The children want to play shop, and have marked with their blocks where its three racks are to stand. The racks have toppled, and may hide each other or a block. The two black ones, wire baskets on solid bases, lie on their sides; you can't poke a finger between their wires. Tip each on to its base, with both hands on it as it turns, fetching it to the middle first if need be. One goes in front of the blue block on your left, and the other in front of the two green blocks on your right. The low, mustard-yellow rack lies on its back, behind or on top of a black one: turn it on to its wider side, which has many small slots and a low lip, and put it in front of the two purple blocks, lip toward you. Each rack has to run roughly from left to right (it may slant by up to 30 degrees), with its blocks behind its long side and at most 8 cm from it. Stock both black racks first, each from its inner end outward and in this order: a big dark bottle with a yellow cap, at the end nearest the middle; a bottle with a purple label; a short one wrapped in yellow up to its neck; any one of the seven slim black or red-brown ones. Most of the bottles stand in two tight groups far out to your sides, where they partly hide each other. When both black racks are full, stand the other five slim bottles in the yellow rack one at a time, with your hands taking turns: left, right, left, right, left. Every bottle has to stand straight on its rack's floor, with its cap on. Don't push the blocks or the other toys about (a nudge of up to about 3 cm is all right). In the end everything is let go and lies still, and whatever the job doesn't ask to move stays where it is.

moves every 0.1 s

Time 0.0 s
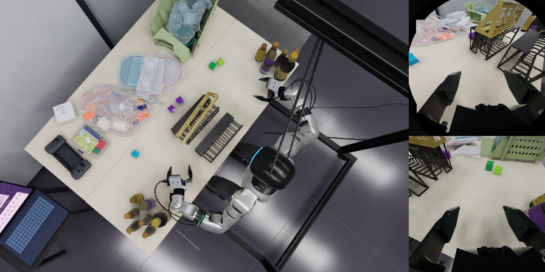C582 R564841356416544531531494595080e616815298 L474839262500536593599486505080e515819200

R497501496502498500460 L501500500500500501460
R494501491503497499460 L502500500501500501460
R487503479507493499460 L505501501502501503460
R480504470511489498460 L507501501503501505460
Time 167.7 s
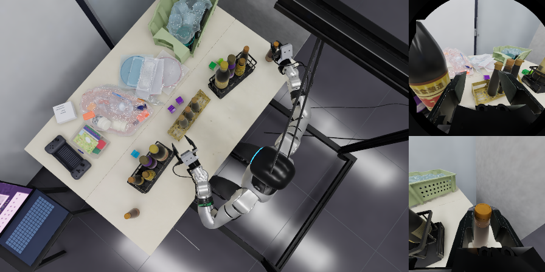C582 R582820404465515593593498536024e606806316 L474812288446502584584491554059e509817205

R502485497 L493498471503491497500
R504477494 L491500465502490496500
R504470492 L490502457502488495500
R499473495502500504490 L492499471502492497500
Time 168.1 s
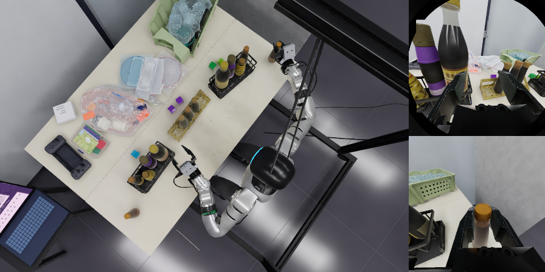C582 R584816402466516593594497535024e610803314 L472811277437501577576486563059e514815197

R500476495502500504490 L492498472502491497500
R502478494502500503490 L490500466501490497500
R505476493503500502490 L488503457501488496500
R501479496503500502490 L491500471501492497500
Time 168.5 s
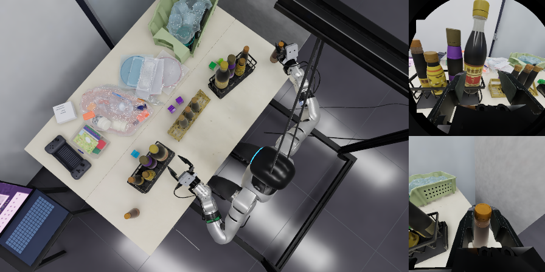C582 R585811400466516593594498535024e613801313 L468810265428501569568482571059e520812191

R500484499503500503490 L488499474500493498500
R499488500502500502490 L483502470498492499500
R501491500 L479506462497490498500
R501492500 L474505460496490499500
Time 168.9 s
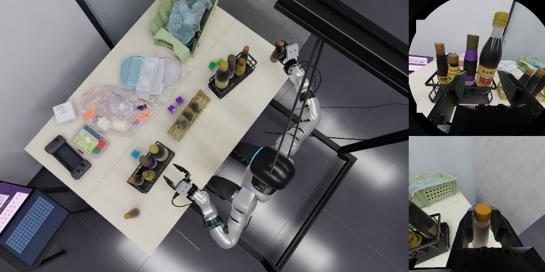C582 R585809400466516593594498535024e614801312 L463809256422500563562481577059e523810187

R501491501502500502490 L472505461495491499500
R500493501 L470505461494491499500
R500495501 L480506473496493499500
R500497501 L480506472496493499500
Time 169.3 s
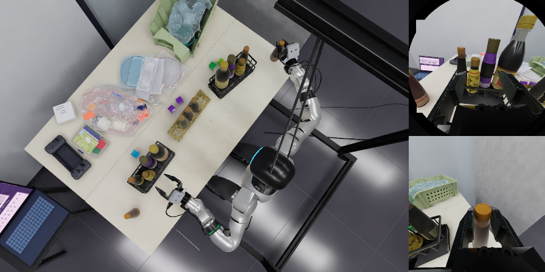C582 R585808400466514593594499535024e614800312 L455808246417501556556485582059e525807185

R500498500 L477507468495492499500
L471507460494490498500
L480507471495492498500
L480507470495492498500
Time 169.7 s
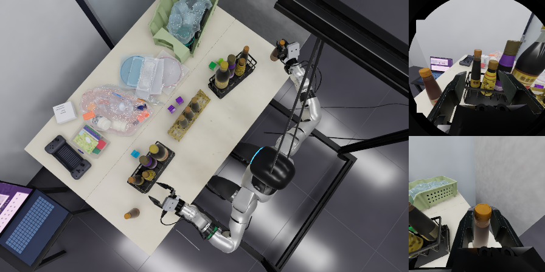C582 R586807400466514593594499535024e614800312 L448808237413502549549488586059e524806185

L478508467495492498500
L472508460494490498500
L480506470495493498500
L480506470495493498500
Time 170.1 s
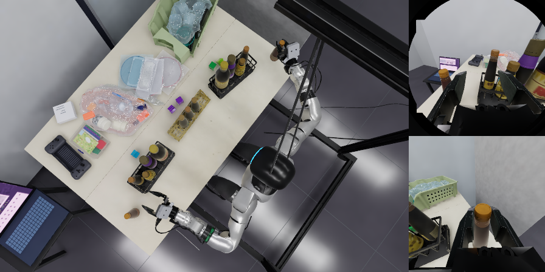C582 R585807400466514593594499535024e614800312 L441809227410503543542491590059e523805185

L478506466495492498500
L474506461495490499500
L481505469495492499500
L483506473495493499500
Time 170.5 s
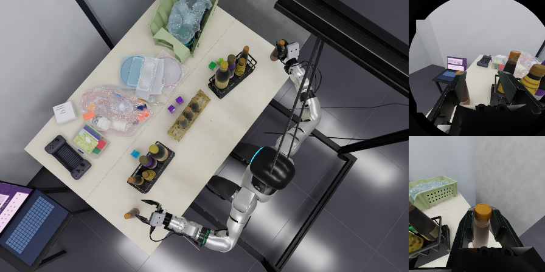C582 R585807400466514593594499535024e614800312 L434809218407504536535494593059e520804186

L484507476495494498500
L484507476496494498500
L486508479496495498500e494501504
L489507481496496498500
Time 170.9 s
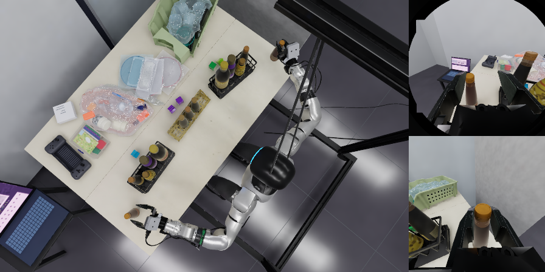C582 R585807400466514593594499535024e614800312 L429809214405503532532495595059e518804188

L491507483496496498500
L495510485496496497500
L494507489497497498500
L494507489497498498500
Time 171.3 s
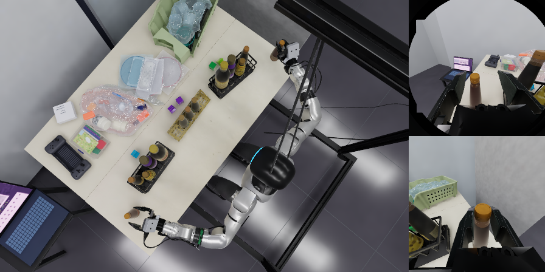C582 R585807400466514593594499535024e614800312 L427811211405504530530496595059e516805189

L493507489497497498500
L493507488496497498500
L495505491497498499500
L498505491497498499500
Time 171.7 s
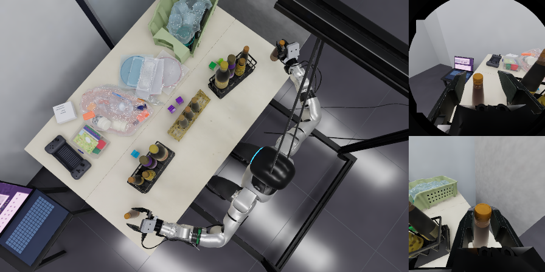C582 R585807400466514593594499535024e614800312 L425811210404504529529497596059e515805190

L500504492498498499500
L500504493498498498500
L500505493498498498500
L500505493498499498500
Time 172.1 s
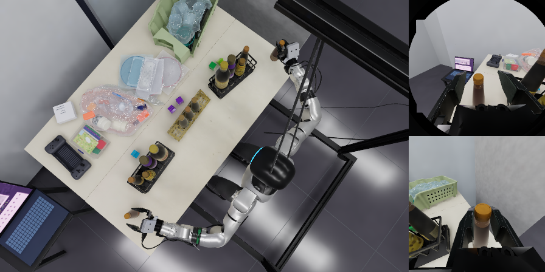C582 R585807400466514593594499535024e614800312 L425812210404504528528498596059e515805190

L500504494
L500502495
hold
hold
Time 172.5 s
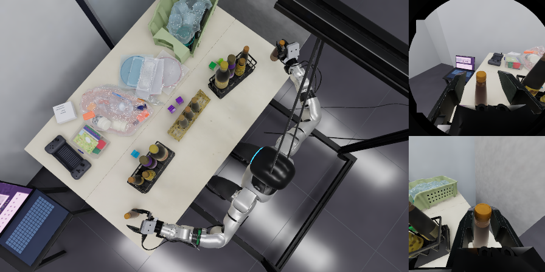C582 R585807400466514593594499535024e614800312 L425813208404506528528499596059e515805190

hold
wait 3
R496501495500499500490
R491500490
R481499481501496501490
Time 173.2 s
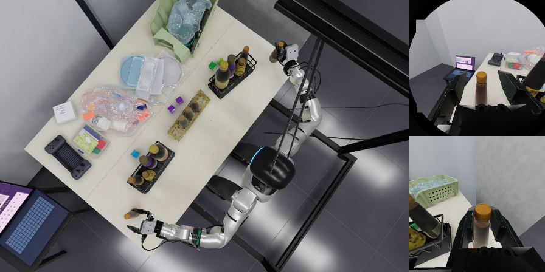C582 R583808397465514592593498536024e615801311 L425812208404506528528499596059e515805190

R474498475501495501490
R473497474501494501490
R472496473501494501490
R472496472501495501490
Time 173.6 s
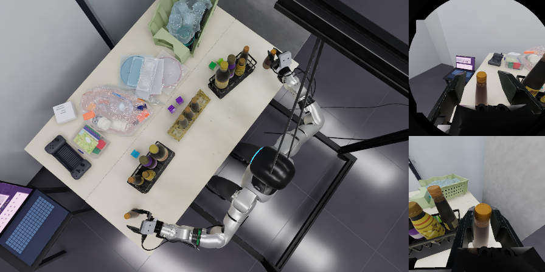C582 R574808388458514590591499542024e617802308 L425812208404506528528499596059e515805190

R471497470500495500490
R471497469500494500490
R471499469500494500490
R471500469500495500490
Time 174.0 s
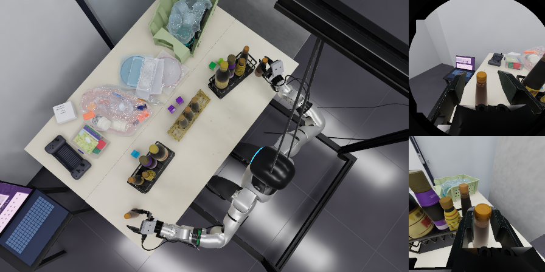C582 R564806378452513587587499549024e619804306 L425812208404506528528499596059e515805190

R471502468500495500490
R471503468499494500490
R471502469500494500490
R471502469500494500490
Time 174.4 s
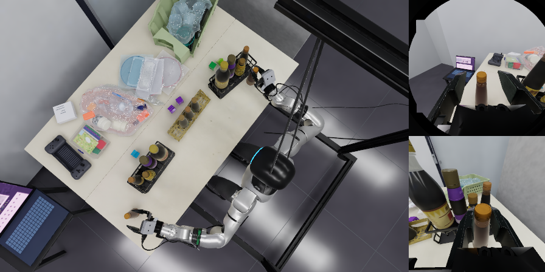C582 R553806367446513583584499555024e618805306 L425812208404506528528499596059e515805190

R471503468500494500490
R472503469499495500490
R472504469499495499490
R471505468499495499490
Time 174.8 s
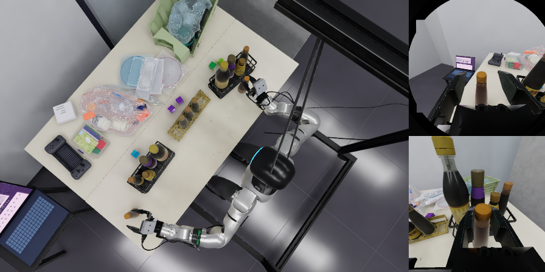C582 R543806356440512579580500560024e614807309 L425812208404506528528499596059e515805190

R472505468499494498490
R470505469499494498490
R470507470499494498490
R471507472499494498490
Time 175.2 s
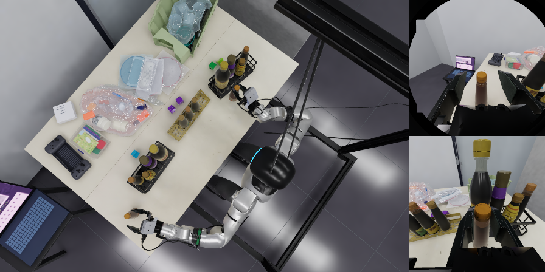C582 R532805346434511574575500566024e606810313 L425812208404506528528499596059e515805190

R468509480499493498490
R463507488500492498490
R465508494500493498490
R464508500500492497490
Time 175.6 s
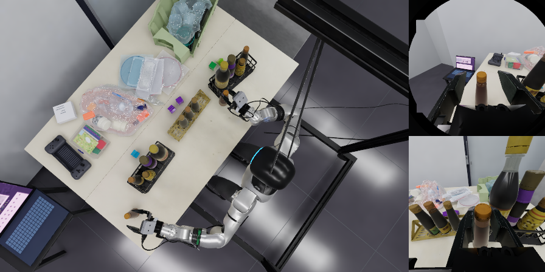C582 R519806341428512568568500573024e595812317 L425812208404506528528499596059e515805190

R461508504500491498490
R459506507500491498490
R459507507500491498490
R460506507501491498490
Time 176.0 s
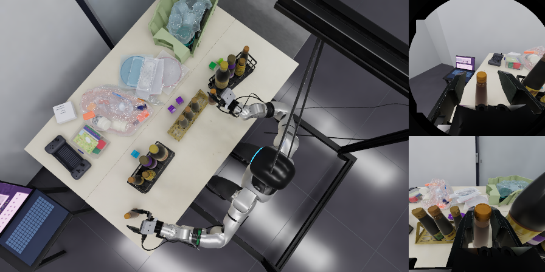C582 R505807343420513559559500580024e586812320 L425812208404506528528499596059e515805190

R463506506501492499490
R477504504501496500490
R483506504501497500490
R484508504501497500490
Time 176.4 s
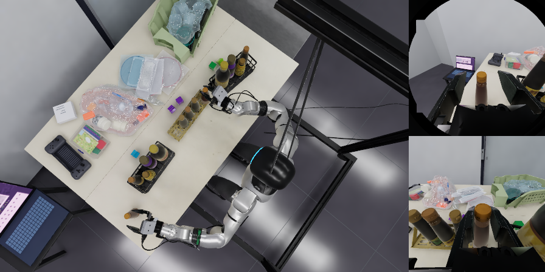C582 R498811346418515555555499583024e581812320 L425812208404506528528499596059e515805190

R483507504502496501490
R488507502502497501490
R493505500502498502490
R495504499
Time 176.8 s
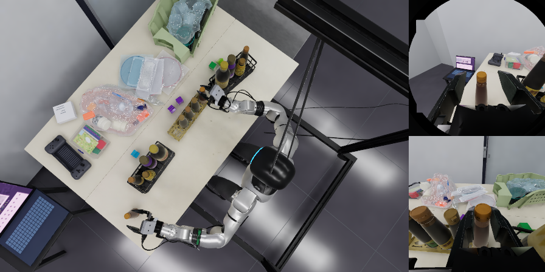C582 R495815347416515553553500585024e579813319 L425812208404506528528499596059e515805190

R495504498
R495503498
R495503498
R496504497
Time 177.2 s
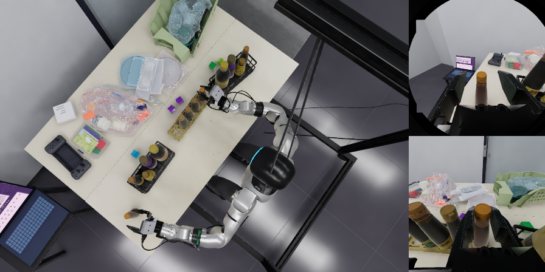C582 R495818348416515553553500585024e579814318 L425812208404506528528499596059e515805190

R496501497
R496498496
R496497496
R496497496
R496497496
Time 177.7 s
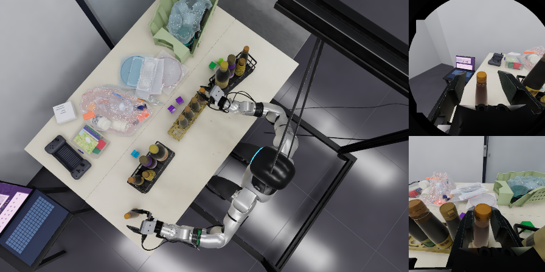C582 R495818347416514552553500585024e579815318 L425812208404506528528499596059e515805190

R496497496
R496497497
R497498497
R498498499
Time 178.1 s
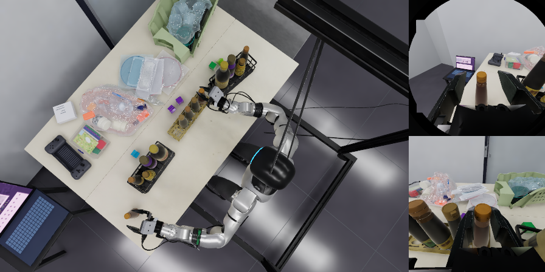C582 R494818347416514552553499585024e579815318 L425812208404506528528499596059e515805190

hold
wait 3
R499503500 L495505502
R499506499 L490509503
R499505499 L484514505
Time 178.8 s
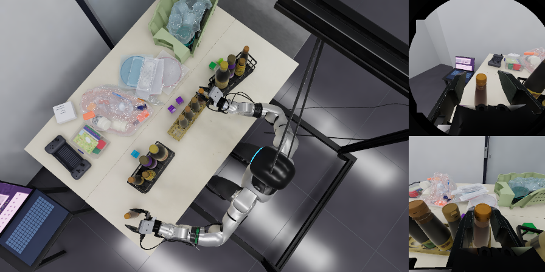C582 R494818347416512552553499585024e578815318 L422813209404505528528498596059e512806192

R501504500 L482521505
R501504500500500499519 L484522504
R501504500500500499519 L487520503497499498500
R503503499500500499515 L492515502497500498500
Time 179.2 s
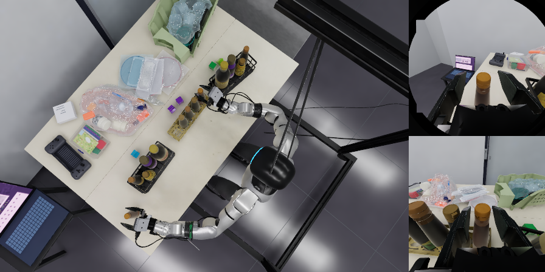C582 R494818347416511552553499585040e579815318 L416818210404506527526498596059e507808198

R505501497 L494511504
R510494494 L497508504499501500460
R513489492 L499505504499501500460
R518484490 L500503504499501500460
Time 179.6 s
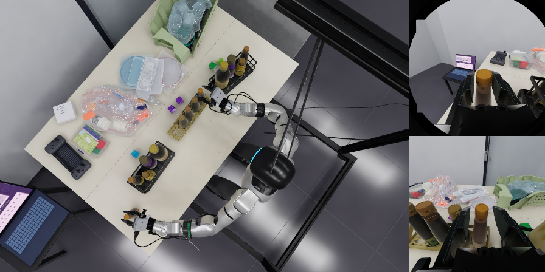C582 R497814345415511552552498585041e582814318 L415820210404506526526498597025e506808200

R520481488499499500500 L500501505499501500473
R526481488499497501500 L500501505499501500477
R530481488500496503500 L500501505499502500477
R526485491500496502500 L500499504500501500477
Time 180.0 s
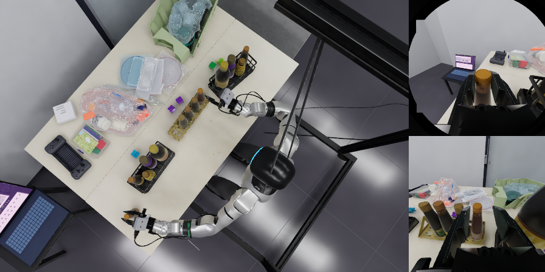C582 R506808342414510550550498586041e590812319 L415820210404506527527499596024e506808200

R519487492500496502500 L500496503
R510493496 L503488502
R505499498 L506480501
R502501500 L509473501
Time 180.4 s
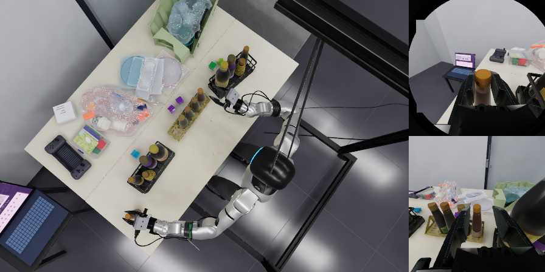C582 R509805340412507548548499588041e594810319 L417819210404510527527501596024e507807197

R502503501 L510469503502501503490
R502503501 L509471503503501503490
R502504501 L508474502503500503490
R502503501 L506476501503500503490
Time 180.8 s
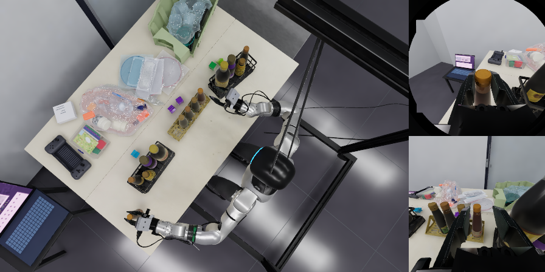C582 R509805340413508548548499588041e595810319 L421813211404510528528501596024e511804193

R501502501 L504480501502500503490
L503482500502500503490
L503483499502499503490
L503482499502499502490
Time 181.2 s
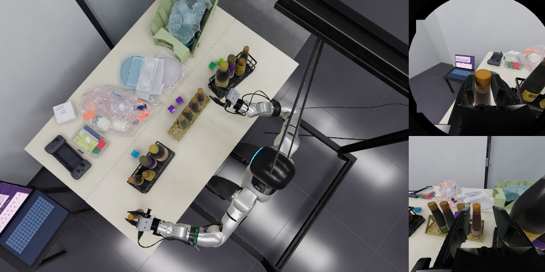C582 R510805340413508548548499588041e595810319 L422810211404510528528500596024e512803191

L503481500502499503490
L503483499502500503490
L502487499502500503490
L500488498
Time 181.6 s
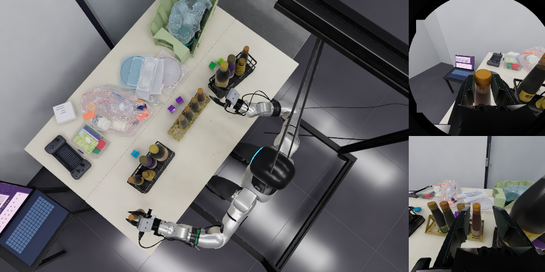C582 R510805340413508548548499588041e595810319 L423808211404509528528500596024e513802190

L499489499
L499490499
L499490499
L499490499
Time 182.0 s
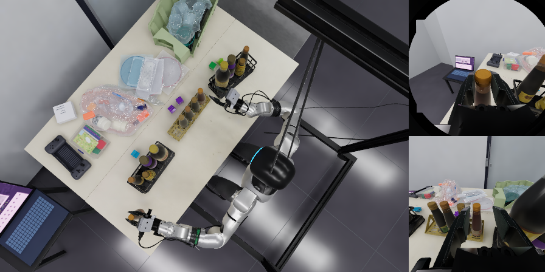C582 R510805340413508548548499588041e595810319 L423807211404509528528500596024e513802190

L499492499
L500494499
L500496500
L500498500
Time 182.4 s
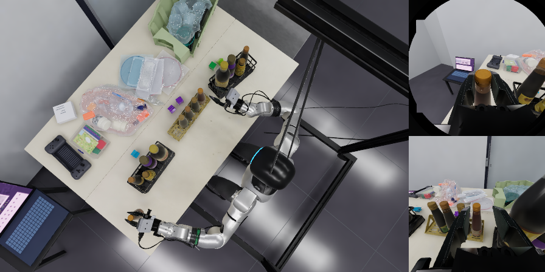C582 R510805340413508548548499588041e595810319 L423806211404507528528499596024e513801190

hold
hold
hold
hold
L504501505
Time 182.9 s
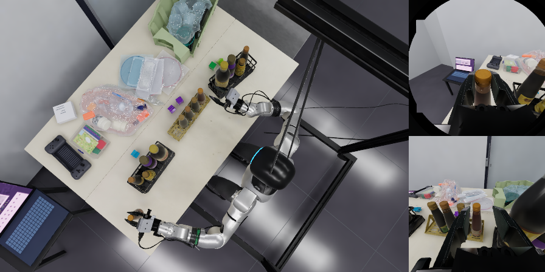C582 R510805340413508548548499588041e595810319 L423806211404506528528499596024e513802190

L508502511500502499490
L517502522500505499490
L523503529501507499490
L524502529501507500490
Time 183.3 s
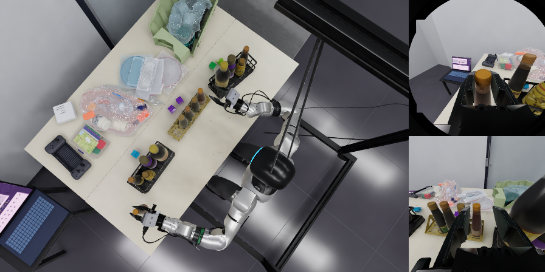C582 R510805340413508548548499588041e595810319 L429807218406508533533500594024e516802188

L524499531501507501490
L525500531501506500490
L527502533501507500490
L528502533501507499490
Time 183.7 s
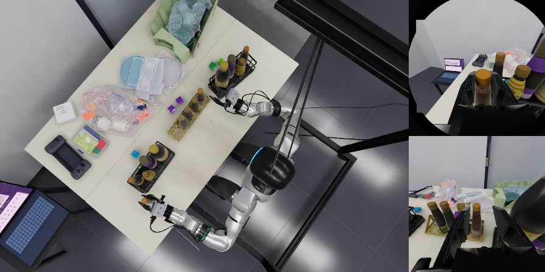C582 R510805340413508548548499588041e595810319 L437806229409506541541500591024e519803187

L528502533500507500490
L528505534500508499490
L528506533500507499490
L528507532500507498490
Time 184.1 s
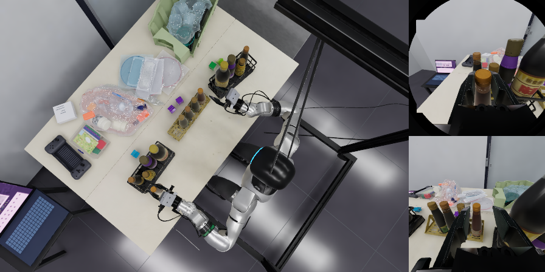C582 R510805340413508548548499588041e595810319 L447806241413506549549499587024e520804187

L529506533500507498490
L529506533500507499490
L529506533500507499490e497511507
L528507533500507499490
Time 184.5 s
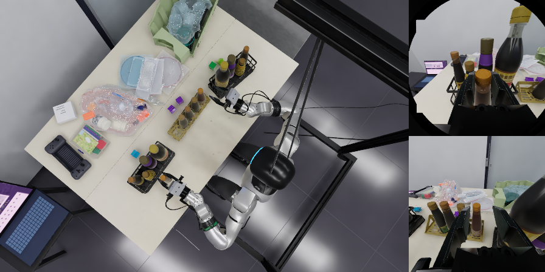C582 R510805340413508548548499588041e595810319 L456807253418506556556498583023e518806188

L528506533499507499490
L529507533498508499490
L529508532498508499490
L526508534499508499490
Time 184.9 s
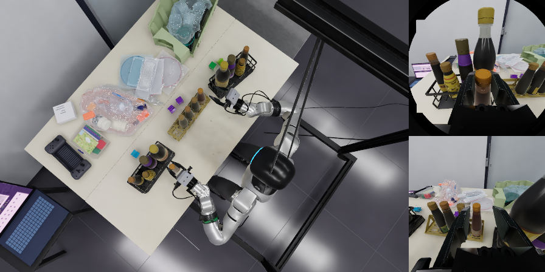C582 R510805340413508548548499588041e595810319 L465807265423506564564498577023e514809193

L523508537499509499490
L521508536498509499490
L514509537497511499490
L508508540498512499490
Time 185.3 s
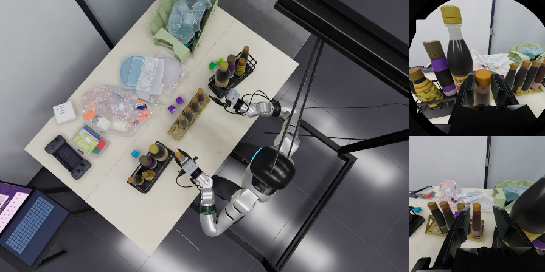C582 R510805340413508548548499588041e595810319 L471807278431505573573498569023e508812201

L502507540498512499490
L501508541497513499490
L500507542497513500490
L499506543498514500490
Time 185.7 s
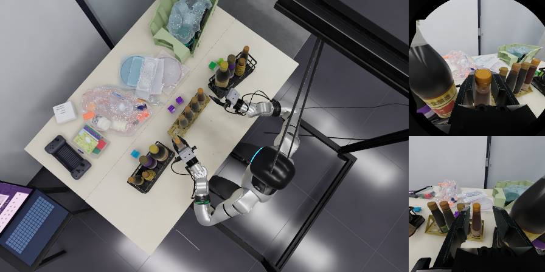C582 R510805340413508548548499588041e595810319 L471807291442506581581498558023e503813210

L498507543498514500490
L497508541498513500490
L498506536499511500490
L496509526499508500490
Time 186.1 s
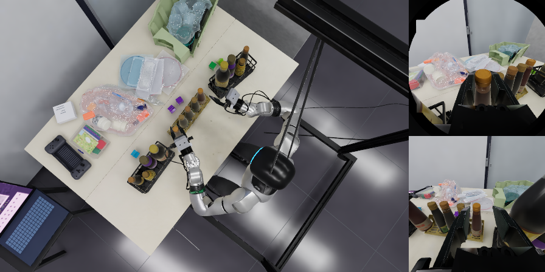C582 R510805340413508548548499588041e595810319 L469809305456508589589498545023e500813220

L495512519499506501490
L496511514500504501490
L499508511501503501490
L502506508501503501490
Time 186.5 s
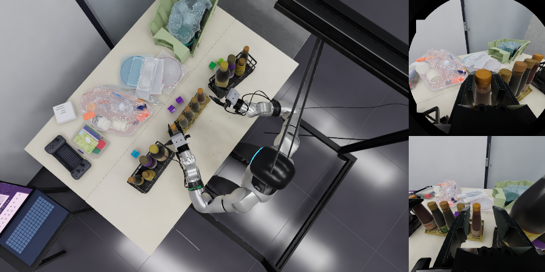C582 R510805340413508548548499588041e595810319 L466815308458509590591498542023e500814223

L504504507501502502490
L504505506
L505505506
L505505506
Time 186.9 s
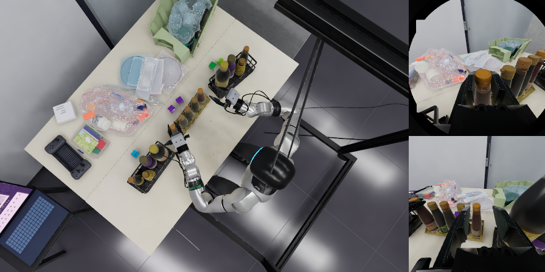C582 R510805340413508548548499588041e595810319 L466817308458509590591499542023e500815223

L506505506501503501490
L506502506501503500490
L506499506
L507498506
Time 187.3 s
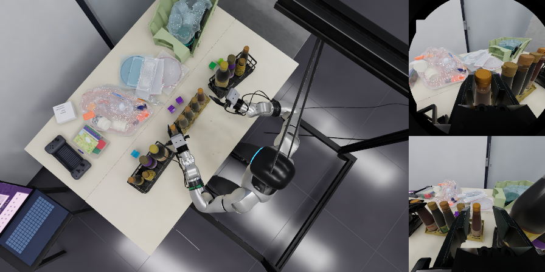C582 R510805340413508548548499588041e595810319 L465819308458509590591499542023e501815223

L507497506
L507497506
L505498505
L503498503
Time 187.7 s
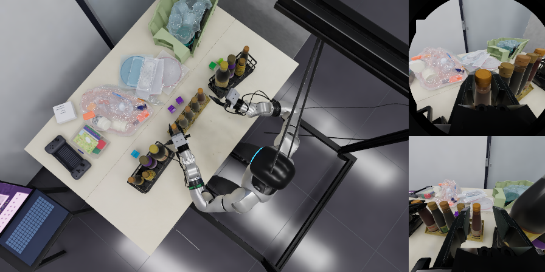C582 R510805340413508548548499588041e595810319 L467819309460508591591498540023e501816224

L502498502
L501498501
hold
hold
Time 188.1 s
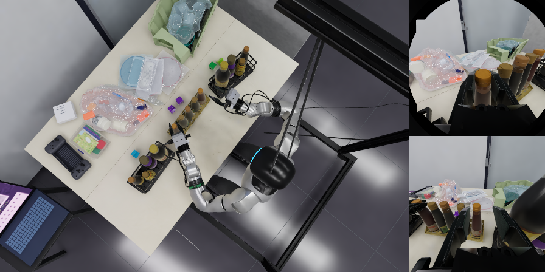C582 R510805340413508548548499588041e595810319 L467818309460508591592499540023e501816224

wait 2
L500504500
L500507500501500501490
L499507499
L498506498
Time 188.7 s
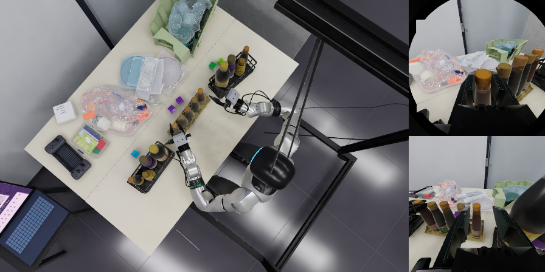C582 R510805340413508548548499588041e595810319 L467819310461506592592500539023e502816224

L498506498499499499521
L499506498499499499521
L499506498499499499517
L499506498
